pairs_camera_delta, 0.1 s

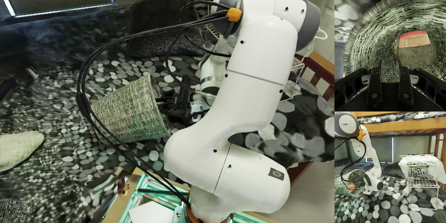R -56 -35 1027, -95 6 32, -16 78 -60, 32. Camera 857, 0 -67 -74

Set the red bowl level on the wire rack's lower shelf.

position x=-46 y=+17 z=+8 rotation rx=+0.8 ry=+2.4 rz=-0.8 grip=-1
